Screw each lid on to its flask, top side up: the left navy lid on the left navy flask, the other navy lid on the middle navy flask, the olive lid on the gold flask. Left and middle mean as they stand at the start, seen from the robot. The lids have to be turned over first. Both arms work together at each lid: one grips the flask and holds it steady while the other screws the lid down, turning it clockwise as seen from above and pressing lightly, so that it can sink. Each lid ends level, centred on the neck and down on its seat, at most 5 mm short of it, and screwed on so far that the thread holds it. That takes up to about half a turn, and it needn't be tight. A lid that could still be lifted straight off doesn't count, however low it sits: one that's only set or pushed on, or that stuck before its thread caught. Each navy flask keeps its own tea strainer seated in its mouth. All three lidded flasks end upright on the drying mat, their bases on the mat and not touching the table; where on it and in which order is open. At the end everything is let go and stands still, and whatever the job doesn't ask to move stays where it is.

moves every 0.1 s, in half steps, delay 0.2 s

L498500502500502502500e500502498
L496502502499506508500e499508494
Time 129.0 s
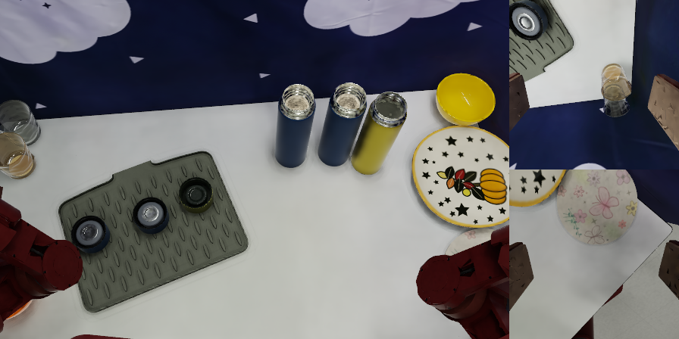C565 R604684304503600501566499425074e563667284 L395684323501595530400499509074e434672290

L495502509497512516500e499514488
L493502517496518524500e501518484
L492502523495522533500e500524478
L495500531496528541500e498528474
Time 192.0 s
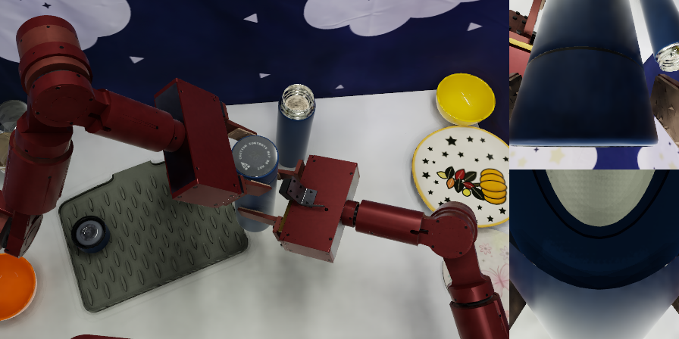C565 R499687325410527533534499594064e594701245 L502663324560579514476501597075e422666303

L500492500488478523500
L498492500488476523500e528440518
L498492498486474525500e526436516
L498490500488476525500
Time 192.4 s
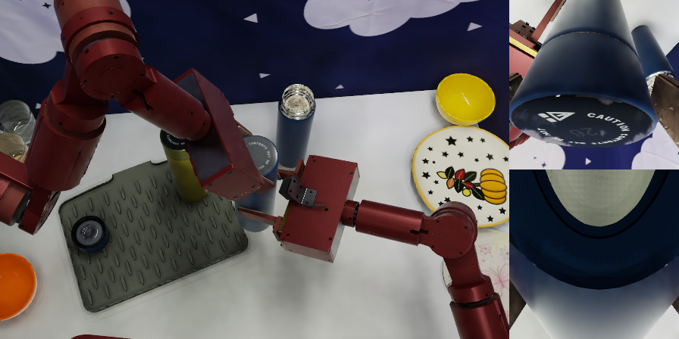C565 R499687325410527533534499594064e594701245 L501662324539591513458505591075e432652307

L500490500488476523500
L500490498488474523500
L498490498486474523500
L498490498486476523500e526438500
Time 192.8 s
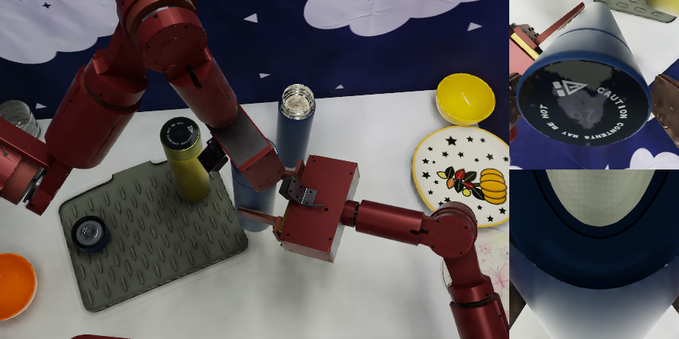C565 R499687325410527533534499594064e594701245 L501660324521597509442505582075e438641308

L498492498488478521500e520440500
L500492500492480519500
L500496498495490511500
L500498498
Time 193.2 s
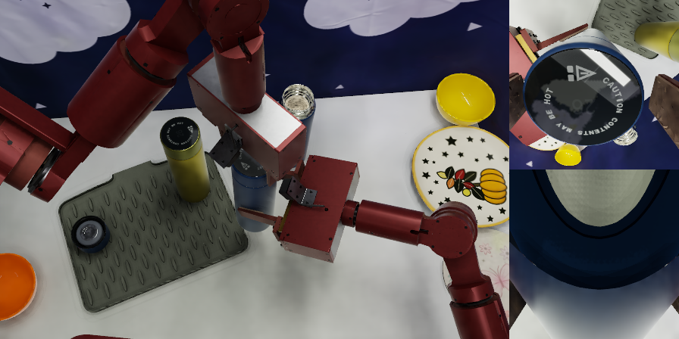C565 R499687325410527533534499594064e594701245 L500658324503600501428502569075e443630308

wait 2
L500506502
L502510502
L500508500
L500506500
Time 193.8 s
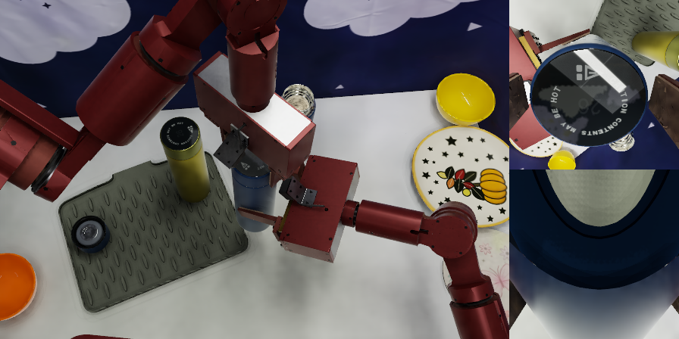C565 R499687325410527533534499594064e594701245 L500659323500600500426500567075e445628307

L500508502
L500510502e487496511
L500506500e487492511
L500500500500500500460
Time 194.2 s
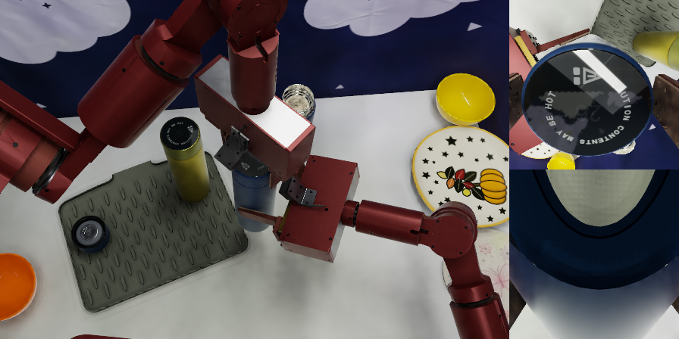C565 R499687325410527533534499594064e594701245 L500661323500600499426500567075e445628307

L500500502500500500460
L500500500500500500460
L500500500500500500460
L500500500500500500460
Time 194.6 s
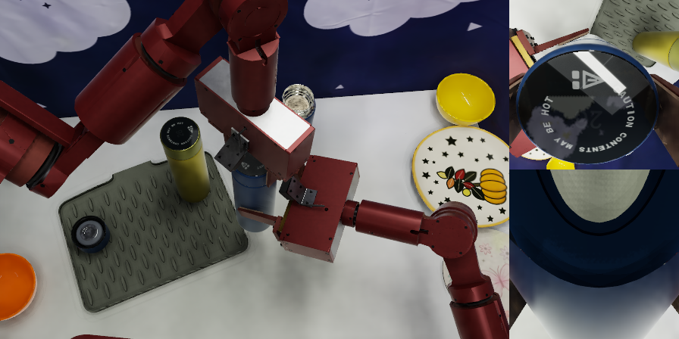C565 R499687325410527533534500594064e594701245 L500661323500600500426500567064e444628308

hold
L500502500
L500502500500540500490
L500502500500580500490
L500500500500586500490
L500500500500588498490e485482513
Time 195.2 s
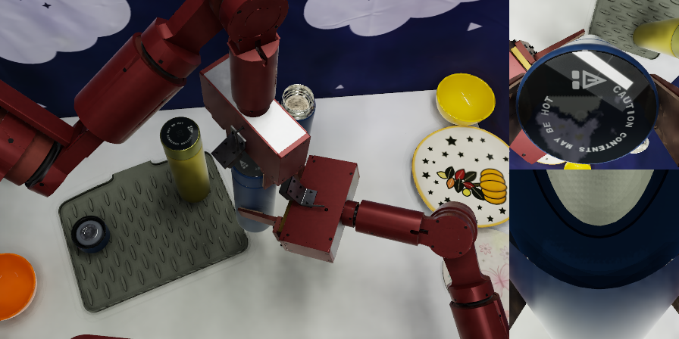C565 R499687325410527533534500594064e594701244 L500661324500600500450500587064e443627309

L500500500500588498490e483482514
L500500502500586500490
L500502502500586500490
L500500500500588500490
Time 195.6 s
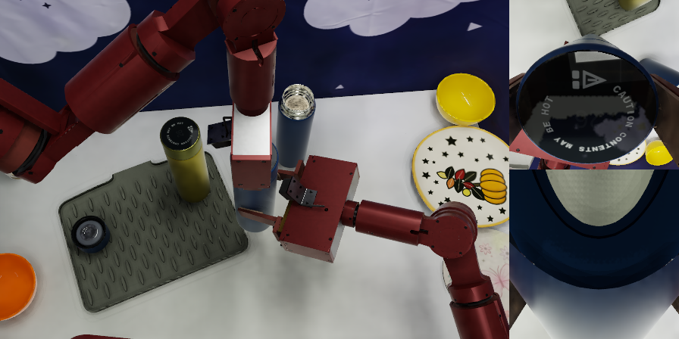C565 R499687325410527533534500594064e594701244 L500661324500600500509500600064e440624311

L500488500500548500490
L500476500502510500490
L500484498
hold
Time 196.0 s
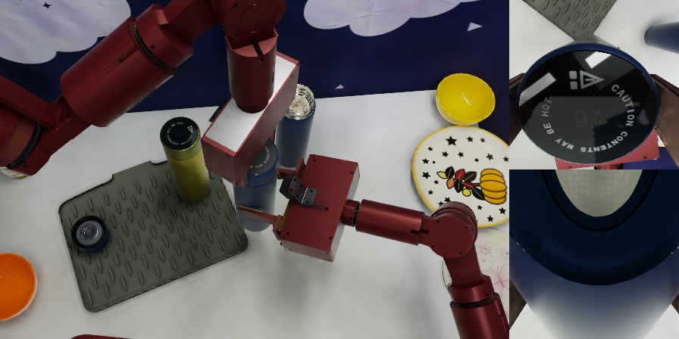C565 R499686325410526534535500594064e594701245 L500660324500600500551500586065e439622312

hold
hold
L500500500498504500514
L500500500498504500510
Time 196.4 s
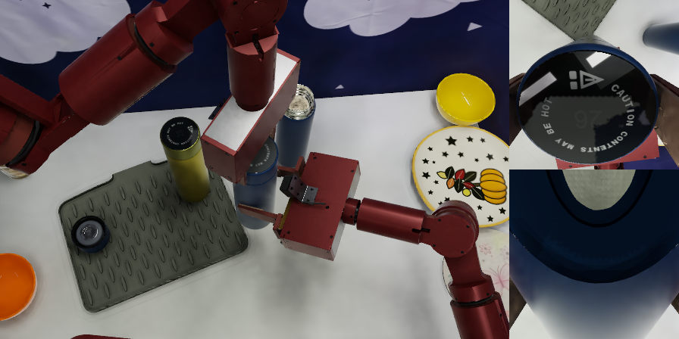C565 R499685325409525534535499594064e594701245 L500659324500600501551499586065e439621312

L500500500500498500505
hold
hold
hold
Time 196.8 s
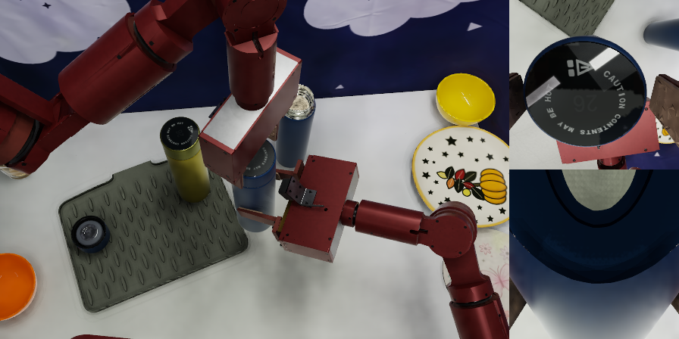C565 R499687325410527533534499594064e594701245 L500659324500600500553500585076e439620312

hold
L500490500
L500480500
L500474500
L500474500
L502474500
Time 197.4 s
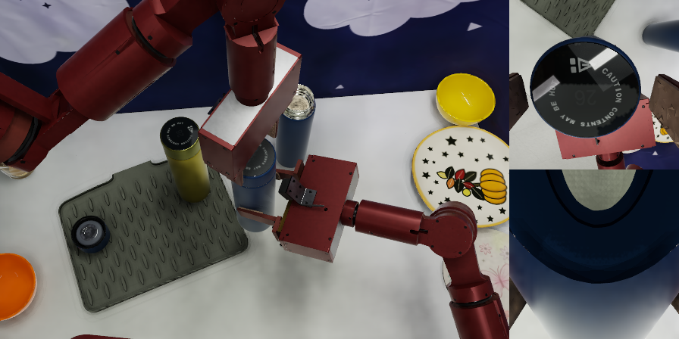C565 R499687325410527533534499594064e594701245 L500656324500600500553500585075e440618311

L500476500
L500486500
hold
hold
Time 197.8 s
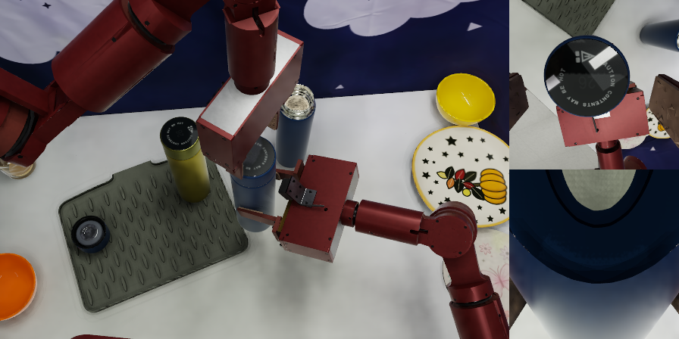C565 R499687325410527533534499594064e594701245 L500651324500600500553500585075e441615311

hold
R480512502e490502499
R428538505500504498490e462504497
R375562497501508494490e435504496
R350566480505506493490e423502493
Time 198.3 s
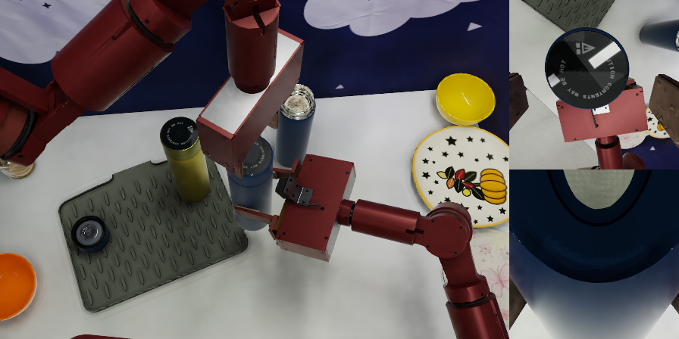C565 R493691326411528535536499593064e589701244 L500651324500600500553500585075e441614311

R361550469509502493490e429500492
R405526474510502495490e451498494
R463510487e482500496
R494502497
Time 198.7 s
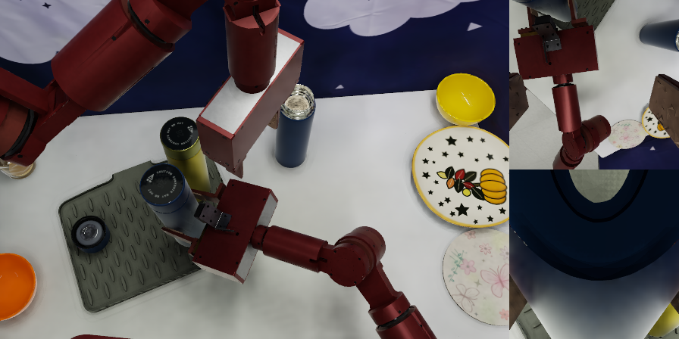C565 R465702321413530539539492592064e578701243 L500651324500600500553500585075e441614311

hold
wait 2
R491506509498504502490e492498503
R468520529494512505490e470494505
R448534543493522507490e448490505
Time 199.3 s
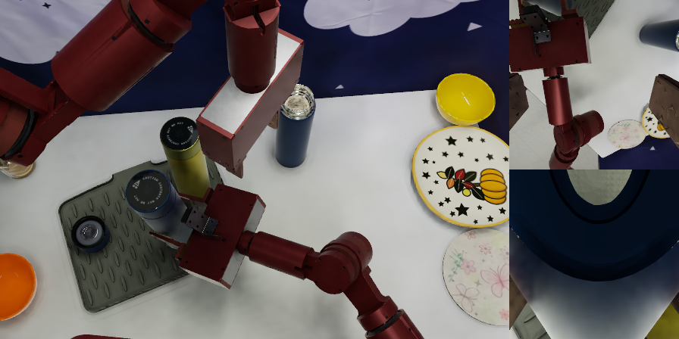C565 R464702321413529541540492591064e575701243 L500651324500600500553500585075e441614311

R438538542495526509490e438486502
R442532529497520506490e442486501
R461520514498512502490e462490501
R482504504e484496501
